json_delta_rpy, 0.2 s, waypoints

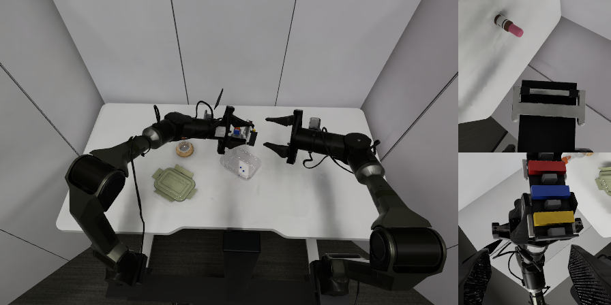R 304 -103 324, 39 88 -25, -59 3 -81, 61. L 345 -43 267, 20 -92 -34, 54 -18 82, 44. Camera -162 -14 910, 56 3 -83, 5 -100 0

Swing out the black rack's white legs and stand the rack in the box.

{"right": {"position": {"x": -2.0, "y": 1.9, "z": 7.7}, "rotation": {"roll": 2.9, "pitch": 0.9, "yaw": 0.4}, "grip": 0.63}, "left": {"position": {"x": -0.6, "y": 0.6, "z": 28.2}, "rotation": {"roll": -4.9, "pitch": 2.1, "yaw": 0.4}, "grip": 0.30}}
